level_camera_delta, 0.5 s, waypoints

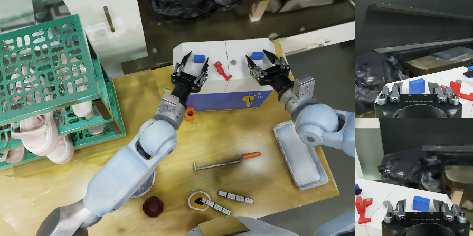R 237 846 439, -34 41 85, 93 0 37, 56. L 64 845 431, 39 21 90, 92 0 -40, 53. Camera 1178, 0 96 27, 100 0 0

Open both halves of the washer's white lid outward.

R500502501500500500499 L500500500500500500499
